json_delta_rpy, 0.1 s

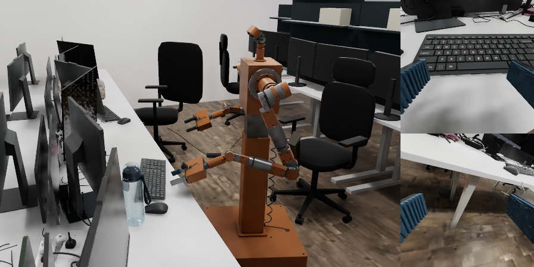R 390 -393 58, 93 0 -36, 12 -94 31, 88. L 465 378 59, 93 -2 -38, -2 -100 1, 88. Base. Camera 412 1973 867, -4 -94 -34, -100 5 0

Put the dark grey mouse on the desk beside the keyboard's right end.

{"left": {"position": {"x": 2.0, "y": 4.6, "z": 4.8}, "rotation": {"roll": 0.3, "pitch": 0.5, "yaw": -0.5}}}
